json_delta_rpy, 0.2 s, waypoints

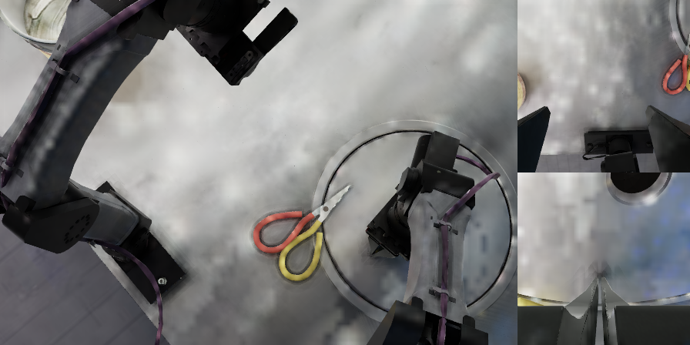R 302 -53 16, -8 -5 -100, 10 -99 5, 3. L 276 273 312, 47 -1 -88, -3 -100 -1, 87. Camera 94 10 949, 15 17 -97, 75 -67 0

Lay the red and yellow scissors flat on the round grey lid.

{"right": {"position": {"x": -23.0, "y": 39.6, "z": 36.3}, "rotation": {"roll": 1.9, "pitch": -3.8, "yaw": 0.0}, "grip": 0.47}, "left": {"position": {"x": 0.1, "y": 0.0, "z": 0.2}, "rotation": {"roll": 0.0, "pitch": -0.1, "yaw": 0.0}}}
